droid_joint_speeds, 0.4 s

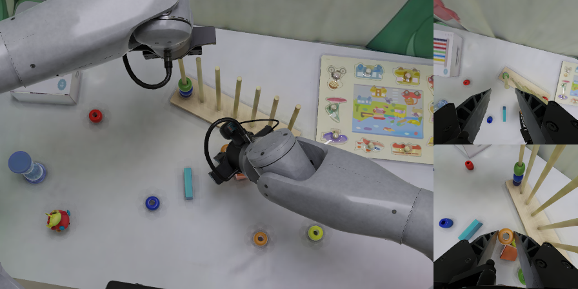R joints -27 -45 -9 -111 87 38 -28, 368 -14 77, 31 37 -88, 76 -65 -1, 27. L joints -4 -57 9 -89 -171 19 79, 477 97 228, 17 4 -98, 24 -97 0, 43. Camera 81 -39 1092, 28 4 -96, 16 -99 0

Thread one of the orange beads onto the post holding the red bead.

[0.03, 0.22, 0.32, -0.36, 0.55, 0.14, -0.53, 1.00, -0.01, 0.12, 0.00, -0.22, 0.05, -0.09, -0.02, 0.44]
